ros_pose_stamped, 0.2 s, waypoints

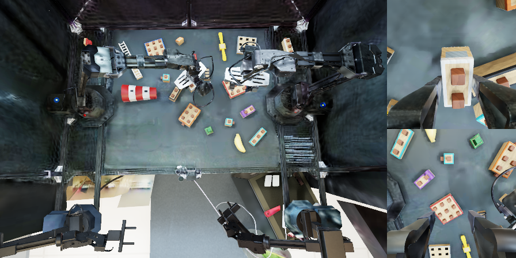R -5 -192 238, 0 2 -100, 16 99 2, 47. L 94 5 57, -1 4 -100, -64 76 3, 31. Camera -310 -5 1035, 19 -1 -98, -1 -100 1
right_pose: {position: {x: -0.0046, y: -0.1919, z: 0.2378}, orientation: {x: -0.081, y: -0.997, z: -0.012, w: 0.003}}
right_gripper: {position: 0.0468}
left_pose: {position: {x: 0.0943, y: 0.0050, z: 0.0569}, orientation: {x: -0.343, y: 0.939, z: 0.019, w: 0.003}}
left_gripper: {position: 0.0308}

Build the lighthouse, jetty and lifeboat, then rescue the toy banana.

right_pose: {position: {x: -0.0019, y: -0.1949, z: 0.2353}, orientation: {x: -0.082, y: -0.997, z: -0.008, w: 0.002}}
right_gripper: {position: 0.0482}
left_pose: {position: {x: 0.0553, y: -0.0061, z: 0.0839}, orientation: {x: -0.367, y: 0.930, z: 0.002, w: -0.003}}
left_gripper: {position: 0.0189}
